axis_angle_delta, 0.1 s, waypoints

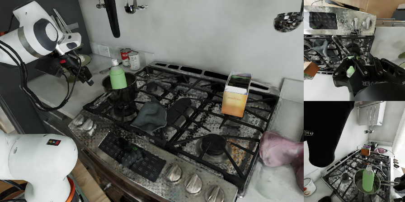R 298 290 204, 36 5 -93, -20 98 -3, 49. Camera 49 -482 589, 50 66 -56, 76 -65 -10

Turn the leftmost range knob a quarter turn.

position: -4.7 0.9 -3.0; rotation: 0.72 -0.69 0.02 2.4; gripper: 5.0
